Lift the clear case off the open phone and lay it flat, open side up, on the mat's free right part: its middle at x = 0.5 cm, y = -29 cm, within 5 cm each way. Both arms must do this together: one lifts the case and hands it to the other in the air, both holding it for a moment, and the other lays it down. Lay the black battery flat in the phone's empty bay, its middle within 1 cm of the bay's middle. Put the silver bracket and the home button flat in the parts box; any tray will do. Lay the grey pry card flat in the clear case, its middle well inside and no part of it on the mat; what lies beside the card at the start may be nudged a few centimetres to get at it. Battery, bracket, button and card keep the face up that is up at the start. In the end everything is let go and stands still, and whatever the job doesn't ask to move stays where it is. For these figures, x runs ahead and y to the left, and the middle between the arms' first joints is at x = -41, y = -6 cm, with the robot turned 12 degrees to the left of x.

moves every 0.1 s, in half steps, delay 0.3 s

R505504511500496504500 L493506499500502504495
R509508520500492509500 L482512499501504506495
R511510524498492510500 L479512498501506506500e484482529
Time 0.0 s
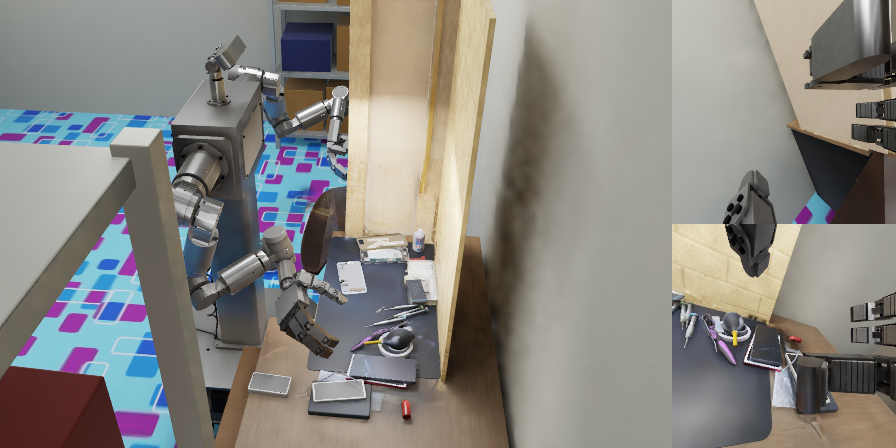C534 R500786548593536489522471593124e410786578 L525783762594533490489501401129e452771806

R506508519499492507500e487496521 L484510498501504506500e485474540
R506508519499492507495e483496521 L485510500501504508500
R508510523498492510495 L480512500500506509500
R511510524498492510500 L479514498500506509500
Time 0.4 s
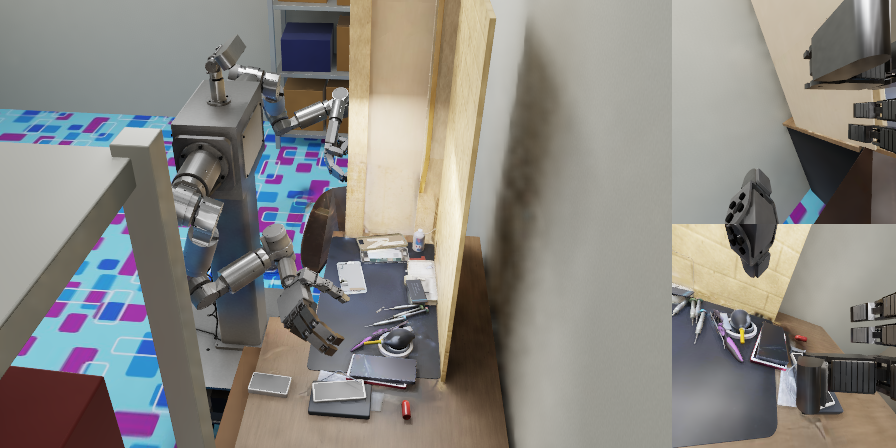C534 R502787552591541494519472594123e410785579 L522785761592537488487500401123e451769809

R509510525500490509500 L479514498501504508500e489472534
R509508525500490511500 L480512500501504508500e487466541
R505506515499494507500 L486510502501504506500
R507506515498494505496 L487508501501504506493
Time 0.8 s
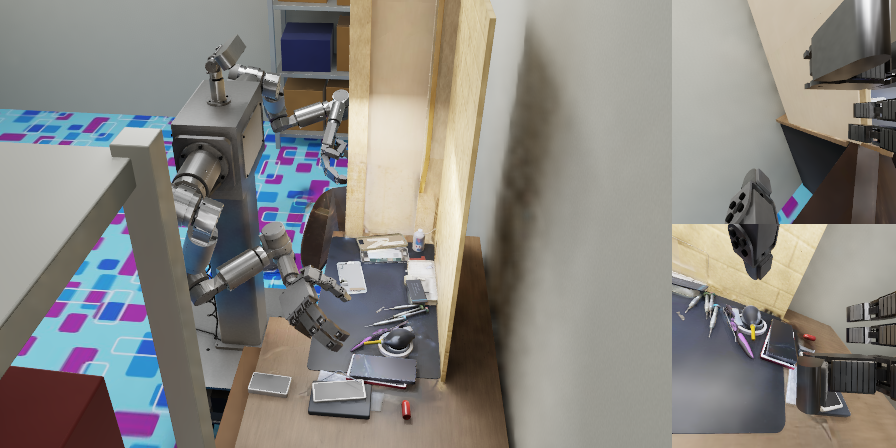C534 R504789555589546498517473595115e409785582 L519788760590541485483500401123e449768811

R510510522498492510500 L482512499501506508493
R509510525498492510500 L479514498500506509500e496476521
R509510525500492509500 L479514498500506509500e496472526
R511510524500490509500 L478516499502506510500
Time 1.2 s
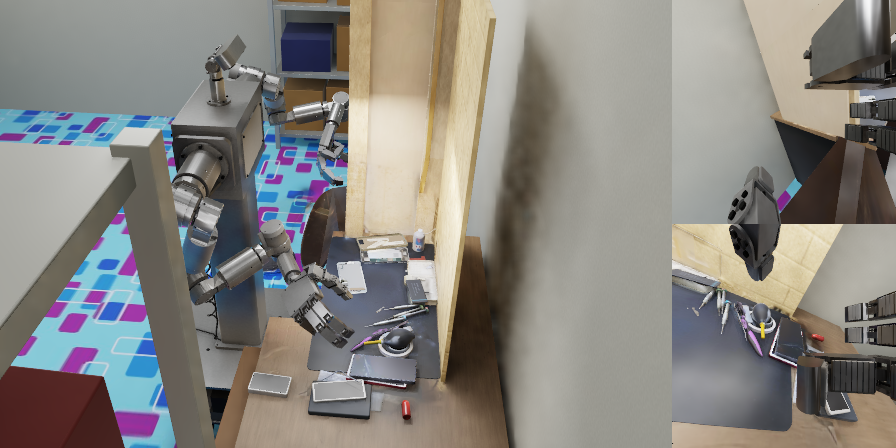C534 R506791560585553503512474596110e409785583 L514790759587546482480499402115e447763816

R509508520499492507500 L483512501501504508500
R507508521500492509496e492496517 L483510501501504508500
R508510523498492510500e491494519 L480512500501504508500e501484513
R509510525498492510500 L480512500501504508500e500480515
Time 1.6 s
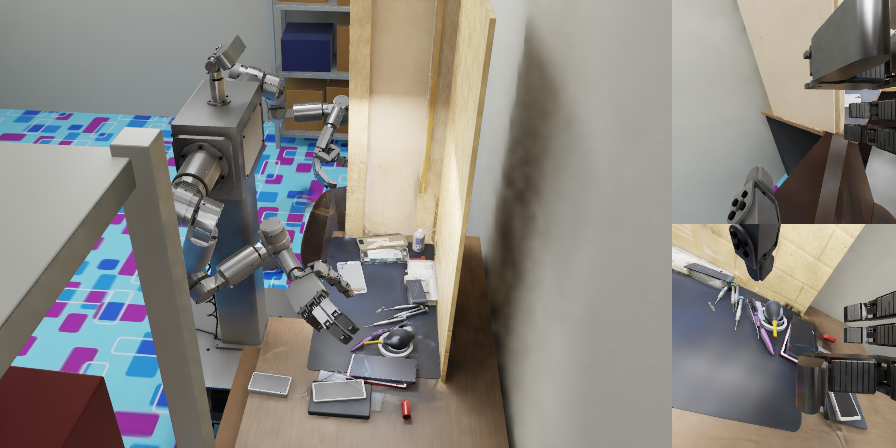C534 R508793565580559508508475597110e409785584 L510794758583551478476498403114e447760819

R509510525500490511500 L480514500501506508500
R511510524500490509500 L481514497500506509500
R509508520499492507500 L485510500501504506500
R506508519499492507496 L482510499501504506491e502486510
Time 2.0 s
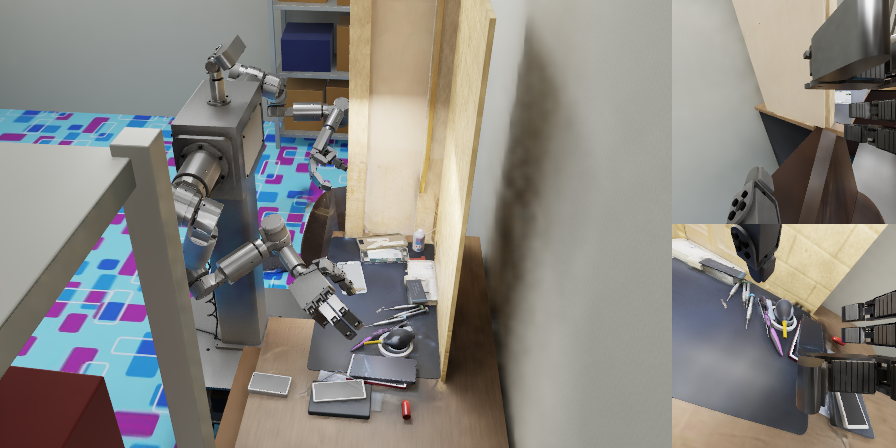C534 R511795570575565513504476597104e409784587 L506796757579556476472497404114e447758821

R508510523498492510500e494496516 L479514498500504511491e505484511
R509510525498492510500e496494520 L478514499500506511500
R508510527500490509500 L478514499500506509500
R509510525500490509500 L479514498501506508500
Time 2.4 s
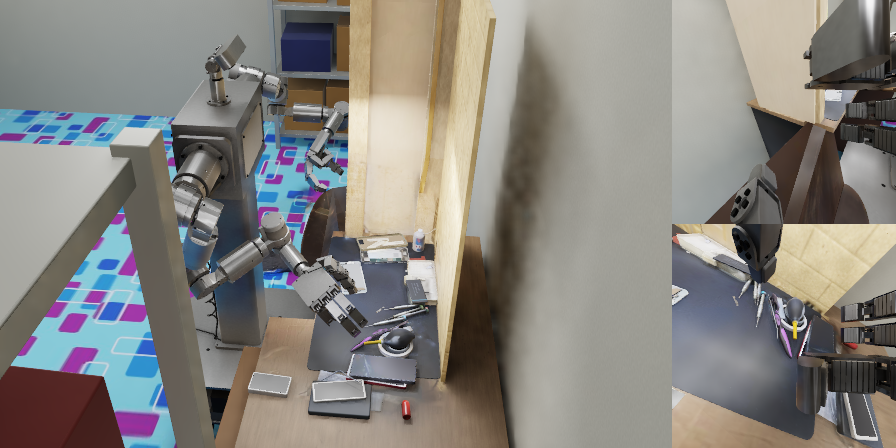C534 R513796575570570518499476597100e409784588 L501799756575561473469495405105e448757821

R506508517499494507500 L487510499501504506500
R504506518498492505500 L488508499501502506500e503486507
R504506524497490508500 L485508496499500507500e500486511
R503508527497490508500e492496512 L485508496499500507500
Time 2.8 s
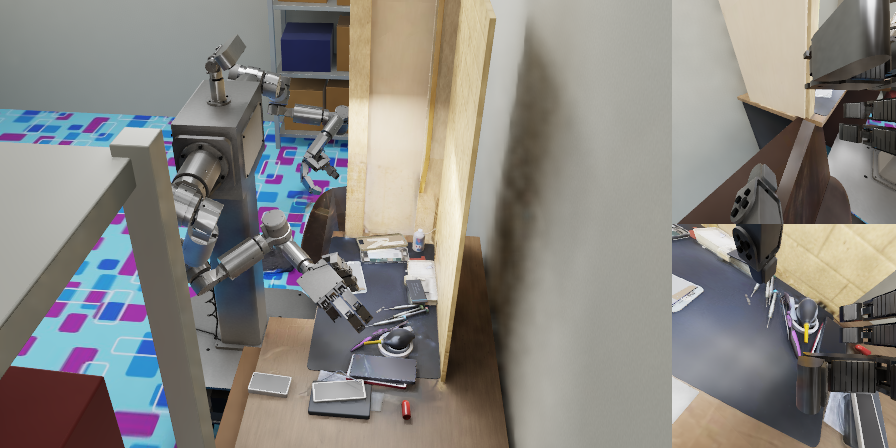C534 R515798579563574521495476597099e409783590 L497802755570565470466493406104e448757821

R503508527497488508500e490496513 L485510496499500507500
R502508525497488508500 L484510494499500507500
R502506519498492505500 L488508497
R500506520498492505493 L491506495498498505500
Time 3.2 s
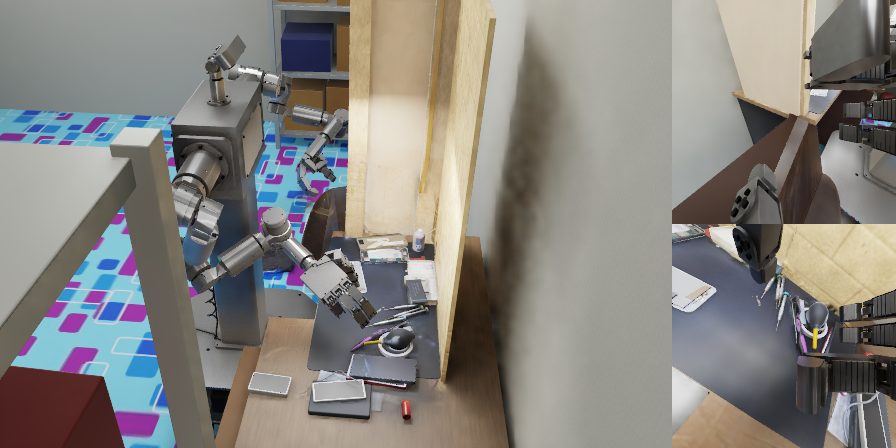C534 R516799585557578525489477597099e409782592 L494804754567567469465491407104e448756821

R501506526497490508492 L489506490496496506500e497496503
R501506528497488508500 L490504487494496505500e494496505
R501506528496488506500 L491504489494496507500
R501506528496488506500 L488506488496494506500
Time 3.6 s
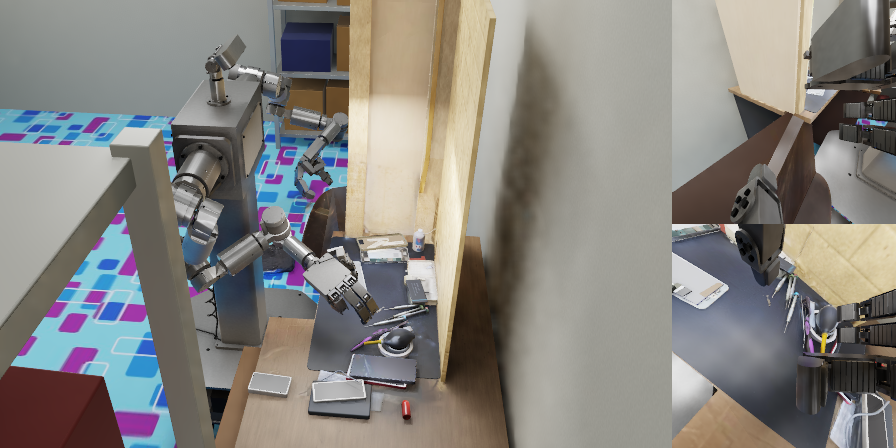C534 R517801589551581527483478596090e409782593 L492806752564570468467488406104e447757821

R500504520498492505500e490496511 L491504491497496503500
R500504520498492505500e490496513 L493502490495496504500
R501506526496488506500 L492504486494494505500
R501506528496488506500 L491504484495492504500
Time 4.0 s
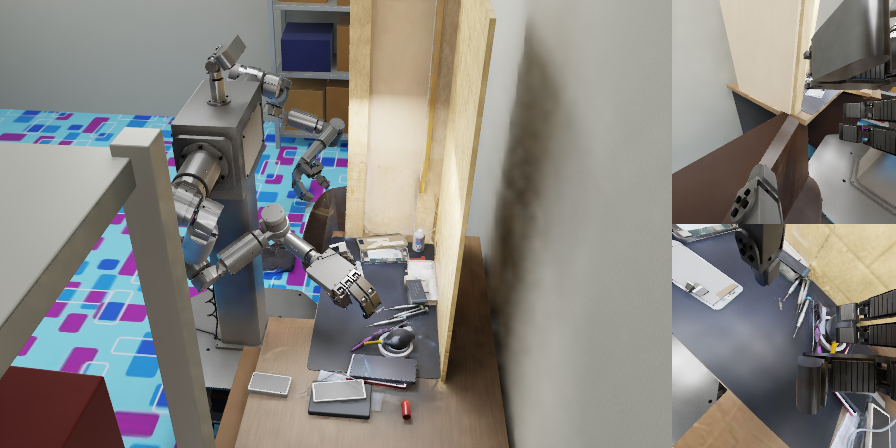C534 R518801594545584530477479595090e409782593 L489807749563571468470484406104e445757821

R501506526497488508500 L490504483496492506500
R501506528497488508500 L488504483494492507500
R499506518499494503500 L494502492495496504500
R499506518497492503493 L495502494497496503500
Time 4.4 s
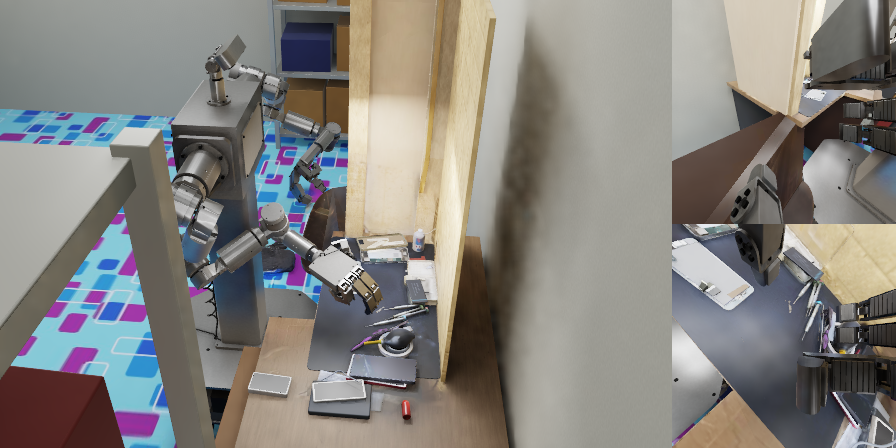C534 R518802599539587531471480593090e408781595 L487808745562571467475479406104e442759820

R500506524497488508493 L492502488495494504500
R501506528499488507505 L492504486495494504500
R501506528496490506500 L492504486495494504500
R501506526496488506500e499496512 L492504486494492505500
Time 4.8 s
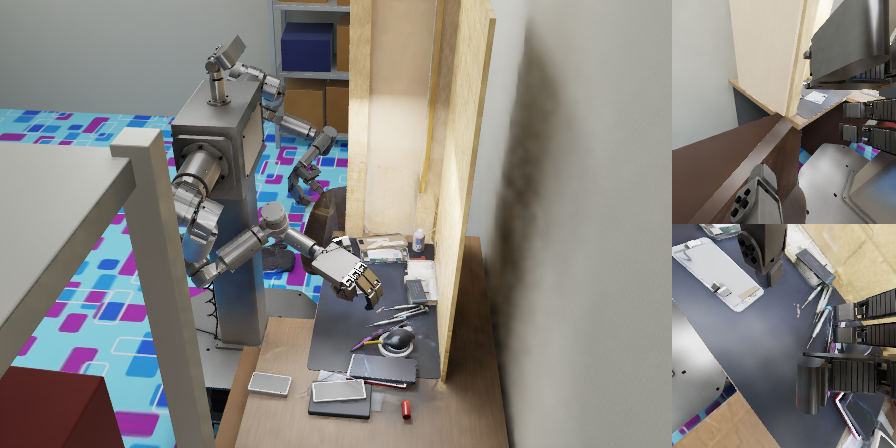C534 R518804605532589532464479591081e409781595 L486808741561572468480474405104e439761819

R500506520498490505500 L493504490495494504500
R498506521498492505500 L493504490497496503500
R498506525496490506500 L492504488495494504500
R500506529497488503500 L492504486494494505500
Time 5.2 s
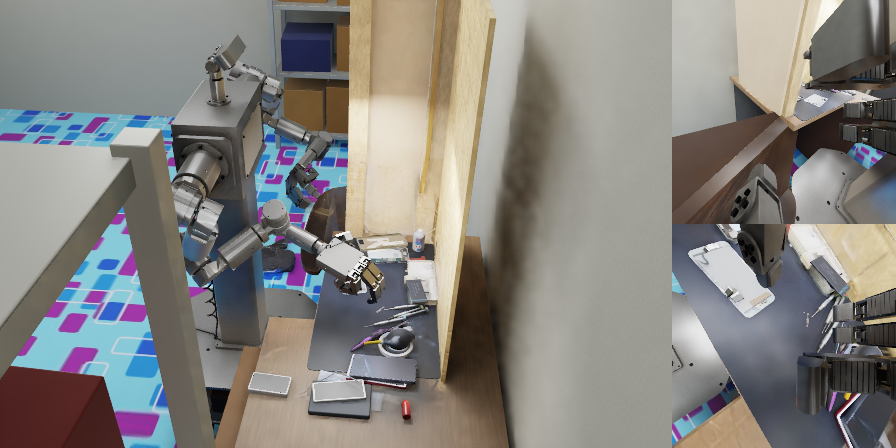C534 R519804611525591533457479588082e409781597 L484809738560573468486470406104e435763817

R500506529497488503500 L491504484495494504500
R499506527496488506500 L492504486495492504500
R499504522497490503500 L493504490495494504500
R497504523496490502500 L494502492496496506500
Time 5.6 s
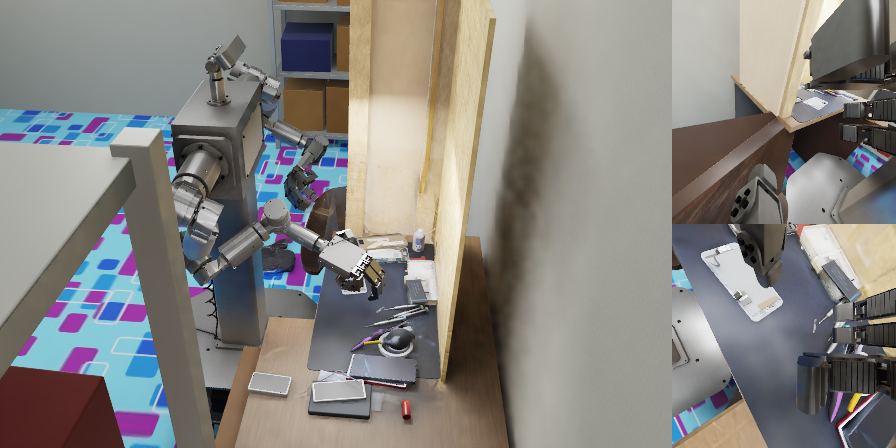C534 R519805615519592534452479585082e410780597 L482810734560573468491466406104e432765815

R496506526496488502500 L494502492498494505500
R497506528496488502500 L493504490498494505500
R495504528496488502500 L491504491496494506500
R494504527496488502500 L494502492496494506500
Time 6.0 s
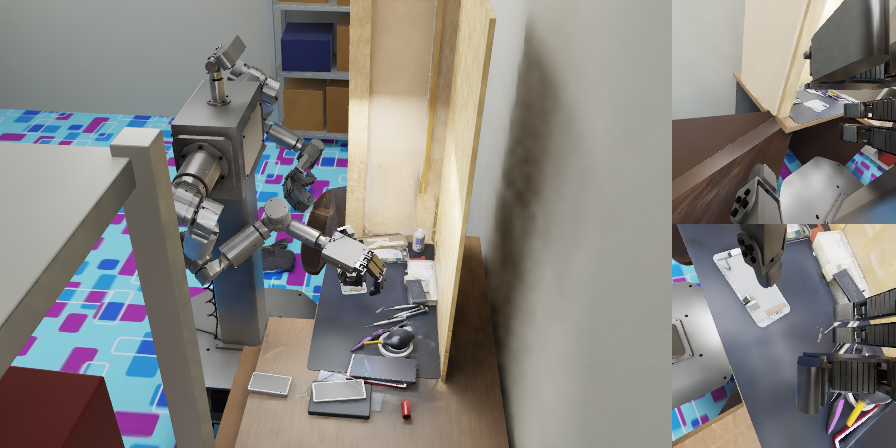C534 R520805620514593533447479582082e411780598 L481810732560573468496463407104e429766814

R496506521496490502500 L495502494498496505500
R497506523498490501500 L496502495500496504500
R494504527496488502500 L497502497501494506500
R494504527496486502500e492498506 L497502497501494508500
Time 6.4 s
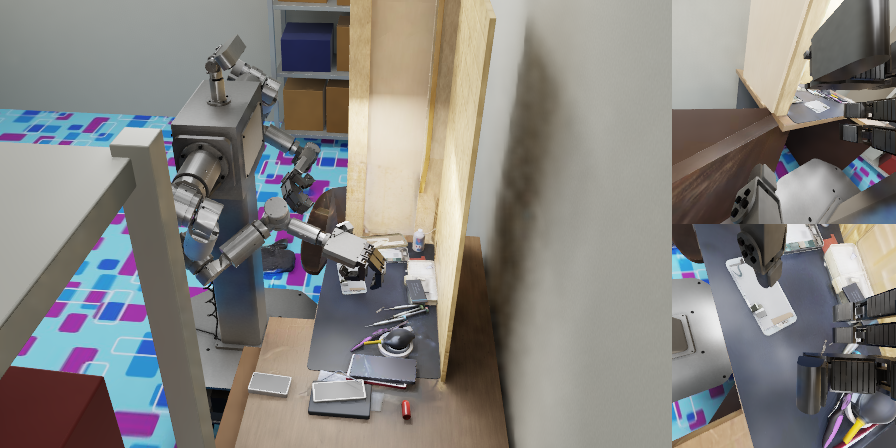C534 R519805626510594532439480577082e411780597 L480810729558575469502460408104e426767812

R495506528498488501500e490498507 L497502497501494508500
R493506529496488502500 L497502497501494506500
R494504527496488502500 L495502498501494506500
R496504526496488502500 L496502500501494508500
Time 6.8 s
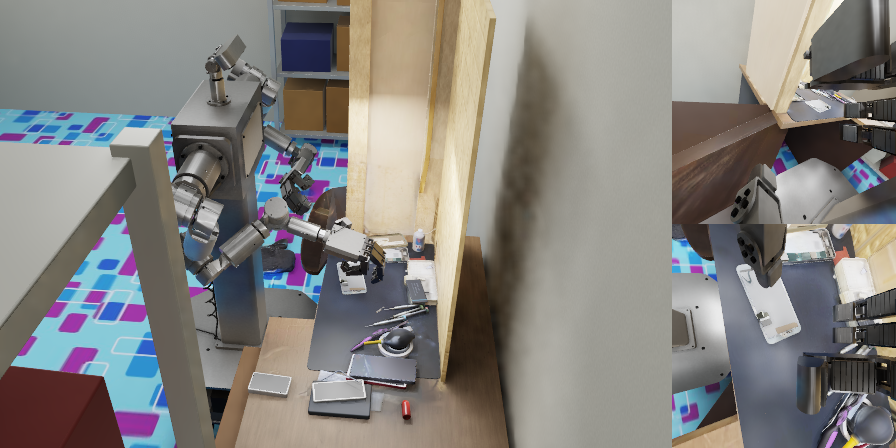C534 R519806633507595531432482571082e411780597 L478811727556578472508461408104e423767812

R495506528496488500500 L498502501501496508500
R495506528497488499500 L497502499501496506500
R494506527496486502500 L497502499501494506500e485502496
R494506527496486502500e495496509 L497502499501494508500
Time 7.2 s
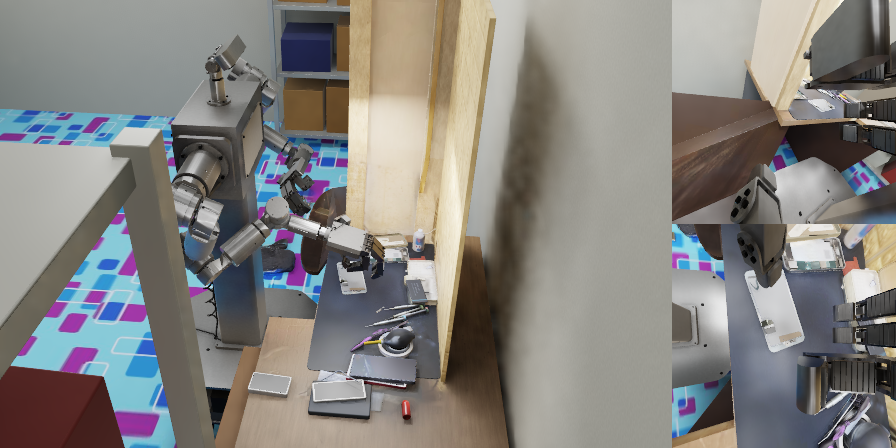C534 R519806638503596529426482565082e412780598 L478811726553581475515462409104e420766812

R495506528496488502500e494496511 L497502499501494508500
R495506528496490502500 L498502501501494508500
R494506527498488501500 L498500501501496508500
R494504527498488501500 L497500499501496508500
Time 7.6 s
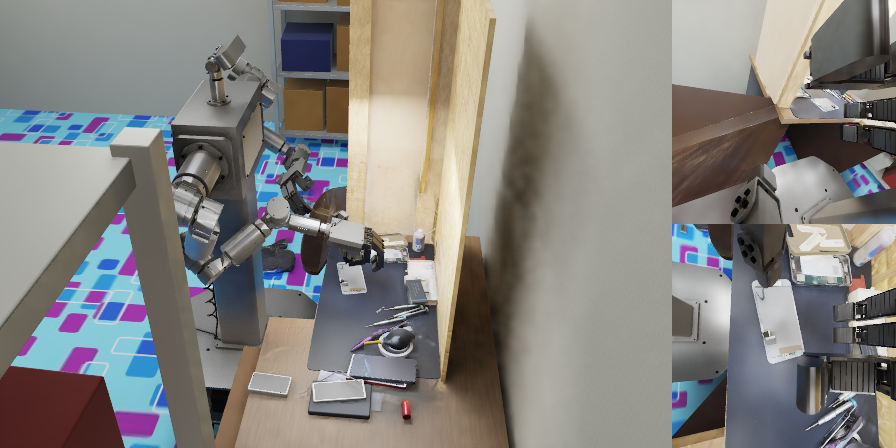C534 R518806644500596527420484558082e412780598 L477811725550584477521463409104e418766811

R494506527496488502500 L497502499501494506500
R494506527496488500500 L496502500502494505500
R494506527497488499500 L496502500503496507500
R494508527498488501500e497496508 L498502501501496508500
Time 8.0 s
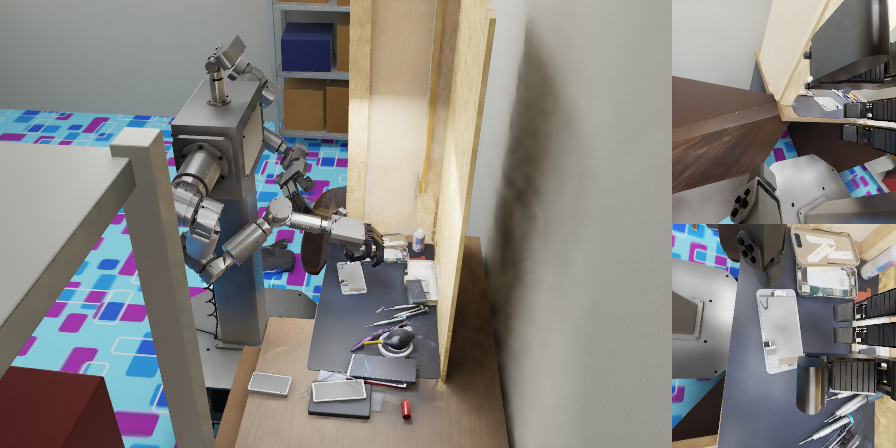C534 R518807650497597526416484551082e413780598 L477811725546587480526465410104e416766811

R493508527496490502500e496496511 L498502501501496506500
R493506527497490499500 L497502499501496506500
R492508526497488499500 L497502499501496506500
R492508526497488499500 L498502501501496506500
